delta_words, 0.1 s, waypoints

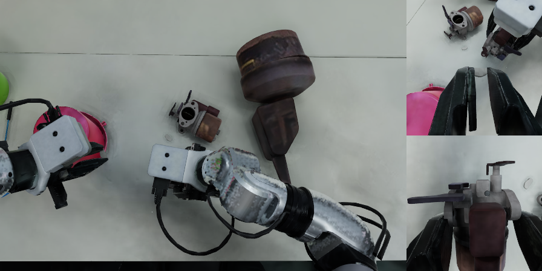R -21 655 85, -46 88 8, 17 -1 99, 54. L -132 531 95, 63 71 31, 44 0 -90, 15. Camera 721, 3 97 23, 100 -3 0

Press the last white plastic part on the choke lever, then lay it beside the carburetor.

R right 6 down 20 away 5 tipnear 2 tipright 8 close 41 L right 0 tipaway 0 close 15
